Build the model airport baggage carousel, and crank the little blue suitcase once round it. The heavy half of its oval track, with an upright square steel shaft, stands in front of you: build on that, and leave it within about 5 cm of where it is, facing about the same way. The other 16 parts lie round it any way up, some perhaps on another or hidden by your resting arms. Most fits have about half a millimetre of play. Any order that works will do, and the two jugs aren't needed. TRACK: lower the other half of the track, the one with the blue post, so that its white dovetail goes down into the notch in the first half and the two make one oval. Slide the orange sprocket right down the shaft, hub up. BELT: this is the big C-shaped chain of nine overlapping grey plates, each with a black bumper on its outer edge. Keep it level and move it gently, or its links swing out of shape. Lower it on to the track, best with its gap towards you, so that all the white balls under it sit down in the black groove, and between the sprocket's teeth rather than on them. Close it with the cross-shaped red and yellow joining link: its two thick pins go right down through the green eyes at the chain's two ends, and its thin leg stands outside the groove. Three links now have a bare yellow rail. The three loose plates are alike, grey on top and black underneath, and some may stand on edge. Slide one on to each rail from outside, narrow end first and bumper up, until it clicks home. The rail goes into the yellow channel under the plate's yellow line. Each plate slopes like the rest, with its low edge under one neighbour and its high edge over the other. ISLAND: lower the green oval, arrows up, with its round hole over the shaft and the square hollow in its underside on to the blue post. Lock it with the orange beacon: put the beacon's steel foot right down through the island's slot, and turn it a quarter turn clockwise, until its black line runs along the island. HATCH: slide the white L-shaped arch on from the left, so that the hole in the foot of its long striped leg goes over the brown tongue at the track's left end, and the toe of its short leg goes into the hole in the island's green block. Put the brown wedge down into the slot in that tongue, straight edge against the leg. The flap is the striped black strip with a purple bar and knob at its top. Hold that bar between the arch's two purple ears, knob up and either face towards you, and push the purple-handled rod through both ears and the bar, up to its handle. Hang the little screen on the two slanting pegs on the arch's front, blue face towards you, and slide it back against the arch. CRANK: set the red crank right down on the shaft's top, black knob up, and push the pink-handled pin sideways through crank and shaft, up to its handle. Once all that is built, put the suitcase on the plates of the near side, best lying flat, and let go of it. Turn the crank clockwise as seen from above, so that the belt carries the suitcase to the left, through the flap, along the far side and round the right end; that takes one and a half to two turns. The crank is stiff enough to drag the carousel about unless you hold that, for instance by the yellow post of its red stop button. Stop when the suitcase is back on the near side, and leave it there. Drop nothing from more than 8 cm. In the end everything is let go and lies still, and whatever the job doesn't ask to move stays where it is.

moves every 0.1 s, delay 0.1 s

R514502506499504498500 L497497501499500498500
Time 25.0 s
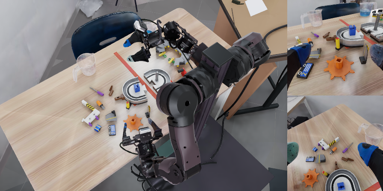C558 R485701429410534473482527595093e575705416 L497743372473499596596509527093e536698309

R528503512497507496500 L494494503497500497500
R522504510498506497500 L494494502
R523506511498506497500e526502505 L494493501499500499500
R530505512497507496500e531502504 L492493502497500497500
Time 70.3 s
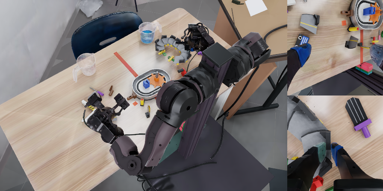C558 R562756483499595533600502498007e585706417 L474734382518574565573446542092e501690309

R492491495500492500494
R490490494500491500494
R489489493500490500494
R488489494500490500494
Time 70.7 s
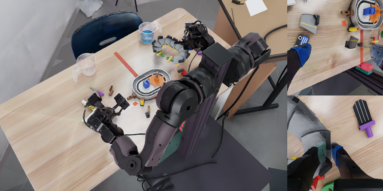C558 R558752480495595532599501512007e586707416 L474734382518574565573446542092e501690309

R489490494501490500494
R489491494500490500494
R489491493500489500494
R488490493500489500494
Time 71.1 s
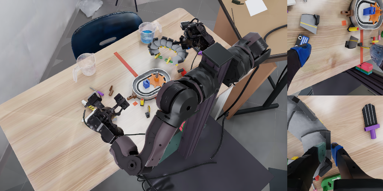C558 R554748478491595531597501526007e587707416 L474734382518574565573446542092e501690309

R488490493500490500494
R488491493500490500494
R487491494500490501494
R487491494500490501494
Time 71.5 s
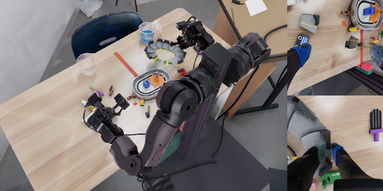C558 R550745475488595530593500537007e587707416 L474734382518574565573446542092e501690309

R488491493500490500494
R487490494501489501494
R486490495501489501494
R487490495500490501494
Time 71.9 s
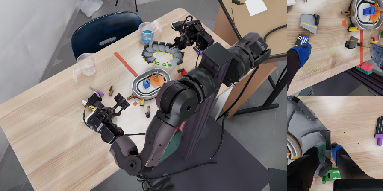C558 R546742472484595528587500550007e587707416 L474734382518574565573446542092e501690309

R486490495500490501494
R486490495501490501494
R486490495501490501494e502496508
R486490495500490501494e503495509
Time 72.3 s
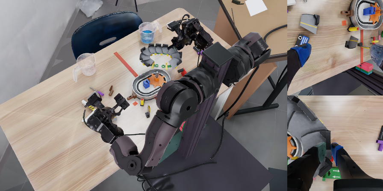C558 R541740469479595524579501562007e587706418 L474734382518574565573446542092e501690309

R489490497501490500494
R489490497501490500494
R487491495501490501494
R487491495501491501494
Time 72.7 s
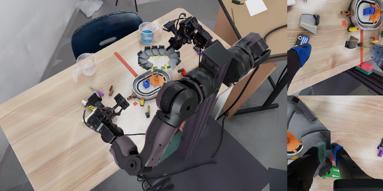C558 R538737467477595522570500572007e587705420 L474734382518574565573446542092e501690309

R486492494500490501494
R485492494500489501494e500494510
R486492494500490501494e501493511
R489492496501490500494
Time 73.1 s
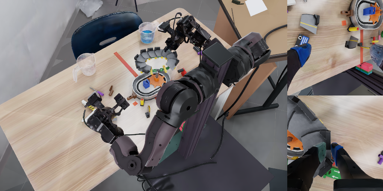C558 R532735464473595518559501581007e586703422 L474734382518574565573446542092e501690309

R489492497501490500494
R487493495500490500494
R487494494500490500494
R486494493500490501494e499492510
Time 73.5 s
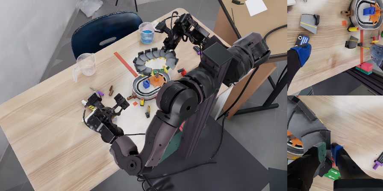C558 R529733463472595516548499588007e585702425 L474734382518574565573446542092e501690309

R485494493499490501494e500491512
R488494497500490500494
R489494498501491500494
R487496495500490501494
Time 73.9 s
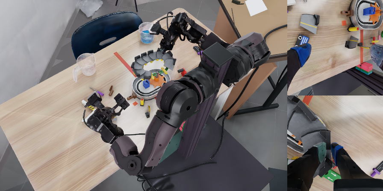C558 R524731460470595511535500594007e584699427 L474734382518574565573446542092e501690309

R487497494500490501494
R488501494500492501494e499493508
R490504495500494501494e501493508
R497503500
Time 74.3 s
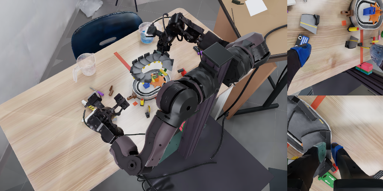C558 R520732456468594507522501598007e583698429 L474734382518574565573446542092e501690309

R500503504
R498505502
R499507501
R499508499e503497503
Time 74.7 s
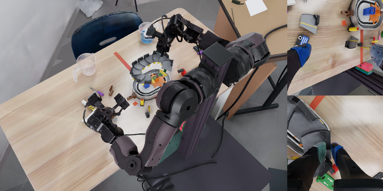C558 R520734458468594508523499597007e583697430 L474734382518574565573446542092e501690309

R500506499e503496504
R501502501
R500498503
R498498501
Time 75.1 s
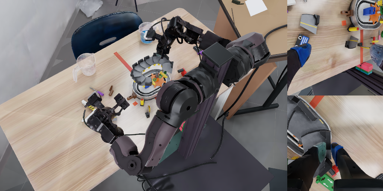C558 R520736457469595508522499598007e584697430 L474734382518574565573446542092e501690309

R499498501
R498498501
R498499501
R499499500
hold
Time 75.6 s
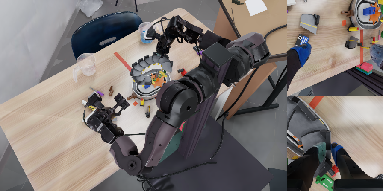C558 R520736458469595508522500597007e584697430 L474734382518574565573446542092e501690309

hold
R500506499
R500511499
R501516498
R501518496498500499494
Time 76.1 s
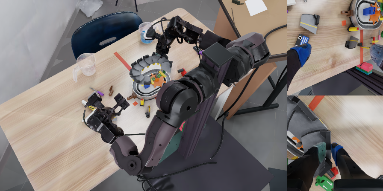C558 R519738459468594509524499597007e584697430 L474734382518574565573446542092e501690309

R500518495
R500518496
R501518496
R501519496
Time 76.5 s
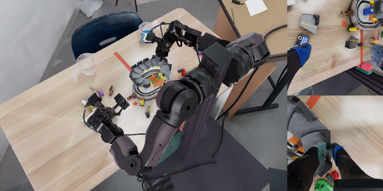C558 R519744459468594508524500597007e583698429 L474734382518574565573446542092e501690309

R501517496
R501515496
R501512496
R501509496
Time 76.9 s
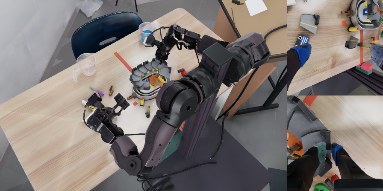C558 R519749459468594508524500597007e583698428 L474734382518574565573446542092e501690309

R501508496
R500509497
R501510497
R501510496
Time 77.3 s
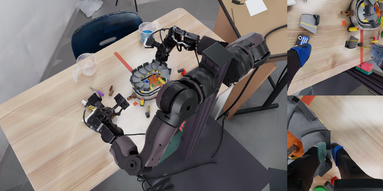C558 R519751459468594508524500597007e583699428 L474734382518574565573446542092e501690309

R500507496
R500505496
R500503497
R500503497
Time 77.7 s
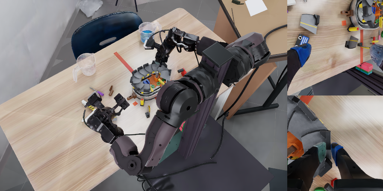C558 R519752458468594508524500597007e582699428 L474734382518574565573446542092e501690309

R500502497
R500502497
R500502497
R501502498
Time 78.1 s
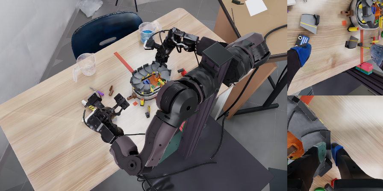C558 R519753458468595507524500597007e582699428 L474734382518574565573446542092e501690309

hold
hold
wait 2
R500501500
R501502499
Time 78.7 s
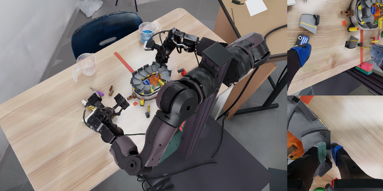C558 R519753458468595507523500597007e582699427 L474734382518574565573446542092e501690309

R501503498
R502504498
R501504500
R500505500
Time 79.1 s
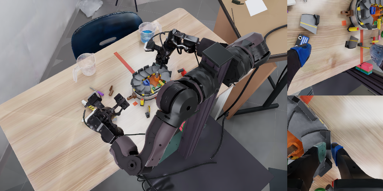C558 R520754457468595507523501597007e582700427 L474734382518574565573446542092e501690309

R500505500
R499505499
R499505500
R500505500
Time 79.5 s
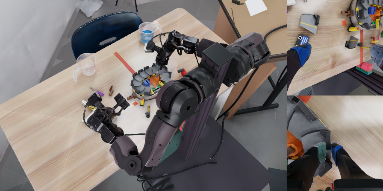C558 R520756457468595507523500597007e582700427 L474734382518574565573446542092e501690309

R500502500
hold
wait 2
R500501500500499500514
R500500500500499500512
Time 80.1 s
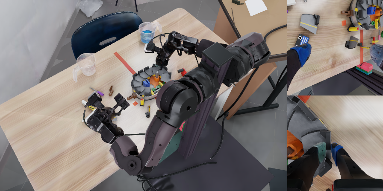C558 R520757457468594507523501597009e582700427 L474734382518574565573446542092e501690309

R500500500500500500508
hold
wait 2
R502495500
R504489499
